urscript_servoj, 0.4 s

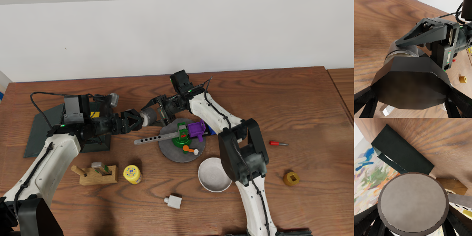R joints 23 135 109 -33 -56 86, 448 85 132, -5 87 -49, -76 -35 -55, 62. L joints 1 95 66 -24 45 -6, 403 138 187, 43 -70 -57, -32 -70 63, 76. Camera 55 -3 819, 48 -3 -88, -6 -100 -1
servoj([0.3937, 2.3628, 1.9073, -0.5840, -0.9688, 1.5016]) # right
rq_move(81) # right
servoj([0.0229, 1.6665, 1.1500, -0.4238, 0.7911, -0.1106]) # left
rq_move(42) # left

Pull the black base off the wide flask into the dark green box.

servoj([0.3903, 2.3353, 1.9078, -0.5713, -0.9478, 1.4949]) # right
rq_move(116) # right
servoj([0.0390, 1.6472, 1.1249, -0.4280, 0.7820, -0.1138]) # left
rq_move(74) # left
